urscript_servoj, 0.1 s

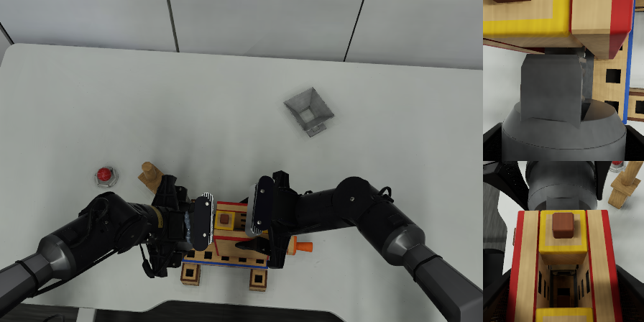R joints 30 95 -58 56 47 -96, 250 -1 174, 0 71 -70, 100 0 0, 63. L joints -37 83 -48 -4 38 58, 248 109 133, 26 -26 -93, -97 -1 -26, 80. Camera 28 -14 943, 40 4 -92, 9 -100 0
servoj([0.5311, 1.6643, -1.0179, 0.9779, 0.8168, -1.6719]) # right
rq_move(94) # right
servoj([-0.6384, 1.4547, -0.8457, -0.0622, 0.6653, 1.0120]) # left
rq_move(51) # left

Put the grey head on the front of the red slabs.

rq_move(200) # right
servoj([-0.6633, 1.4727, -0.8596, -0.0489, 0.6599, 0.9735]) # left
rq_move(155) # left
